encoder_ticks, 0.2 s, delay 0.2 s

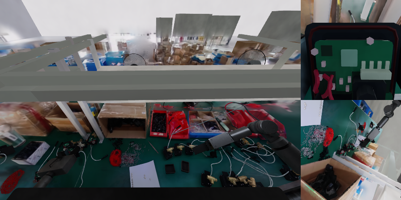R joints 128 -57 58 95 105 -81 11, 310 -229 327, -16 89 -43, -36 36 86, 76. L joints -55 -84 89 -108 5 0 -26, 389 500 172, 96 -1 -29, 6 -96 25, 54. Torso joints 109. Base. Camera 71 -2 837, 78 0 -62, 0 -100 0
3499,1395,2706,3131,3243,1128,2174,76,1422,1093,3058,820,2105,2046,1748,54,109,0,0,2048

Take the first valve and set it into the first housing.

3472,1395,2748,3137,3273,1138,2116,76,1424,1028,3051,784,2107,2038,1747,41,109,0,0,2048
